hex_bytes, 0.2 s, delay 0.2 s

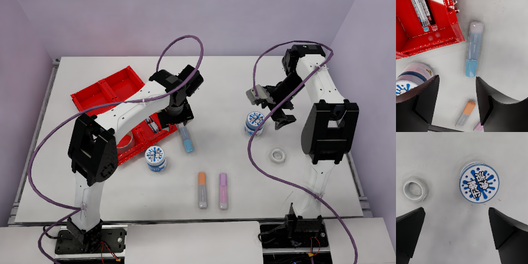R 244 831 548, -46 87 -19, -37 1 93, 86. L -69 839 522, -13 93 35, 93 -1 36, 52. Camera 953, 1 86 51, 100 -1 0

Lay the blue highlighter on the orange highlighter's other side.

7BD83A7F17C182684800D7B883D83E7E87F382B64A
